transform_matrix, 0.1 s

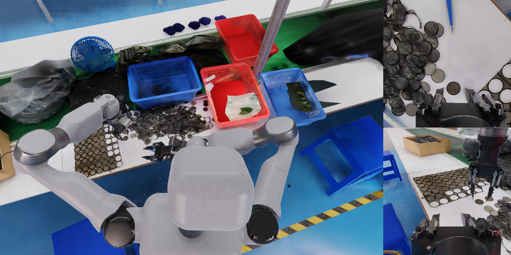R 355 236 79, 10 88 -47, 99 -11 0, 39. L 473 361 15, 0 -1 -100, -88 47 0, 40. Camera -81 3 1131, 49 0 -87, 1 -100 1
right matrix: 0.051 0.994 0.097 0.355 0.470 -0.110 0.876 0.236 0.881 0.001 -0.473 0.079; gripper: 0.039
left matrix: -0.470 -0.882 -0.004 0.473 -0.882 0.470 -0.006 0.361 0.007 0.001 -1.000 0.015; gripper: 0.040

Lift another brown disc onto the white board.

right matrix: 0.052 0.994 0.097 0.354 0.470 -0.110 0.876 0.236 0.881 0.000 -0.473 0.079; gripper: 0.040
left matrix: -0.470 -0.883 -0.001 0.464 -0.883 0.470 -0.006 0.364 0.006 -0.002 -1.000 0.028
